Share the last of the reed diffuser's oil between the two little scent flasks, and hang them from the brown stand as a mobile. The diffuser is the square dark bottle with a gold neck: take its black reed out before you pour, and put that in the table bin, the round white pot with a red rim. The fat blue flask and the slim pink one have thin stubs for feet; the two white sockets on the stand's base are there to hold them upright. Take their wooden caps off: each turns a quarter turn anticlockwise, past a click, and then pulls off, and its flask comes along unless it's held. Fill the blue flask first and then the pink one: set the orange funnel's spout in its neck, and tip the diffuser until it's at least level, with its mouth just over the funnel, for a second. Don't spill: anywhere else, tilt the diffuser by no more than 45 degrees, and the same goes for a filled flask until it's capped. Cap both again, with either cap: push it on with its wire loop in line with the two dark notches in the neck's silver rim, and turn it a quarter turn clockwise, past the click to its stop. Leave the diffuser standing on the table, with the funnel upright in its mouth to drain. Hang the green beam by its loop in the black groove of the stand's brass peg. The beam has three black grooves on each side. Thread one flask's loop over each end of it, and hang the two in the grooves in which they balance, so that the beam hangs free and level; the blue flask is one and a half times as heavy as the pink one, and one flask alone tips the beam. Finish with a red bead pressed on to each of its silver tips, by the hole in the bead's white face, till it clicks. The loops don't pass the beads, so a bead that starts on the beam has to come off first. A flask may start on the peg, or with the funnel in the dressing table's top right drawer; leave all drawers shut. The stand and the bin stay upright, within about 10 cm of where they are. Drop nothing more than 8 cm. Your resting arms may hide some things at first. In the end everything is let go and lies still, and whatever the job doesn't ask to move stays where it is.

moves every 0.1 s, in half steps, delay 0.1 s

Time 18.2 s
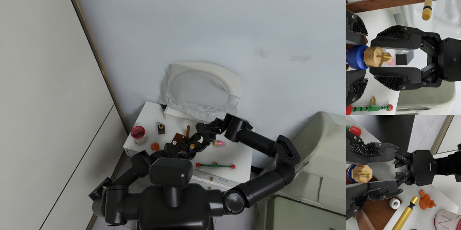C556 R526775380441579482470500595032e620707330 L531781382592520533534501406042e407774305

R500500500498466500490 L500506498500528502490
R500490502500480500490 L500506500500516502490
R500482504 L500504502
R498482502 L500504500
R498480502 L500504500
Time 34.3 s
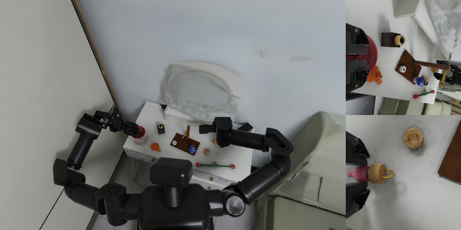C556 R573785394515599507506492600028e614699337 L444765404583556502509490401012e379733319

R457464476500502502490
R445456479
R441464479504500504490 L492482498
R435472476504502506490 L486464499
R428476472504502508490 L482452501
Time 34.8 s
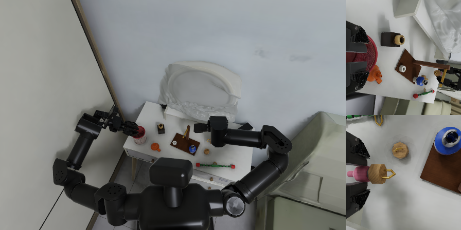C556 R563776389513599508509491599028e610695340 L443764404583556501509490401016e379732320

R451484481504502506490 L490466501
R453476489506502504490e465450516 L512484499502506504536
R445472487508504504490 L534496494502512506536
R431466484508504506490 L548496491504516506529
R454472493506504506490e464452506 L530498494502512504513
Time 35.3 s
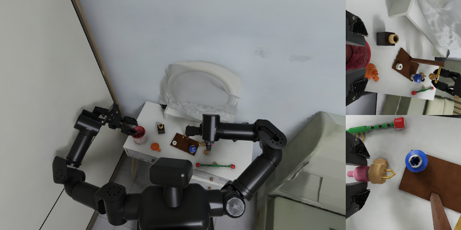C556 R550773382509599510511489599028e602688346 L445758404581558499504492400044e380731322

R456478496508506508490e476468501 L540502494502516506500
R453484491513510509490 L560508493505522510500
R451486489511510511490 L566508490506522508500
R460490498513512513490 L566508490506522508500
R464496498515514517490e502456472 L566510490507524510500
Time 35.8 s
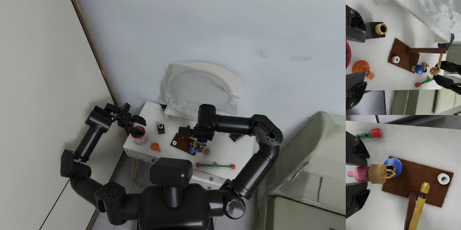C556 R537768380502598519520481596028e596680346 L458760402576564489489495401052e385732330

R470500496513512515490e506460470 L565508488505524510500
R476498493515514513490 L564508490505524510500
R469502492515516515490 L568508490507524510500
R471502492513512515490 L564508490506522508500e532484536
R471502490513512515490 L562510491504522508500e534478538
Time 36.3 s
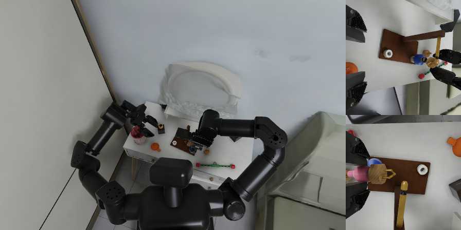C556 R528767380491594533535472589028e598674341 L474762400567570477469499405052e395732339

R465502488515514517490 L564510494507524510500
R469504488513512515490 L562510493507522510500
R471504488511512515490 L562508491505522510500
R467506490513514517490 L566510492505524512500
R471506490511512517490 L564508492507522510500e550474535
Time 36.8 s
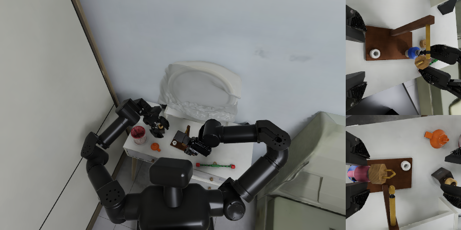C556 R520767380482586547551467580028e602677340 L489765398556577469452500413052e404729348

R469510490513512519490 L532504496504512504500e521474517
R466508496517518523490 L504502500
R466516494517518525490
R468518498517518523490
R474520501515520523490 Le496482502
